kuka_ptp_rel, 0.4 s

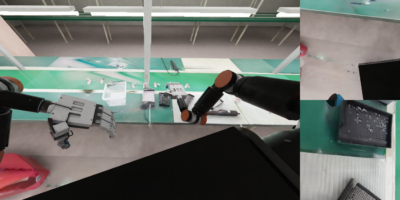R joints -29 78 121 79 -8 -100 -22, 611 -320 66, 3 11 -99, -66 74 6, 139, tips -101 -33 150, -162 -198 129, -133 -216 126, -103 -233 125. L joints -144 -77 -63 96 -87 -97 -143, 367 205 269, 6 50 -86, 40 -81 -44, 135, tips -104 39 146, -151 196 132, -122 214 131, -90 226 131. Torso joints 511. Base. Head -17 49. Camera 128 -19 696, 62 -19 -76, -30 -95 0

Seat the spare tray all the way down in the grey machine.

R: PTP_REL {A1 -0.45, A2 0.08, A3 0.07, A4 -0.39, A5 0.20, A6 -0.09, A7 0.06}
R: GRIP(141.6)
L: GRIP(136.1)
